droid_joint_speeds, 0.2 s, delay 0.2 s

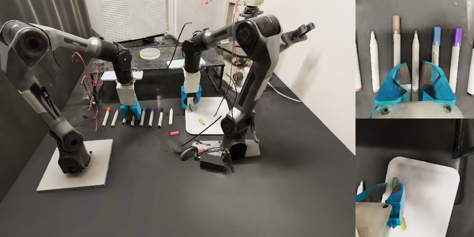R joints 33 82 -49 -11 48 169, 273 -159 27, 26 -3 -97, -3 -100 2, 27. L joints -47 84 -49 12 51 83, 222 97 15, 23 -2 -97, -9 -100 0, 27. Camera -499 -22 569, 78 -8 -62, -11 -99 -1

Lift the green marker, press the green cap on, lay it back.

[-0.01, 0.03, 0.05, -0.01, -0.08, 0.02, 0.80, 0.01, 0.00, 0.01, 0.00, -0.01, 0.00, 0.80]
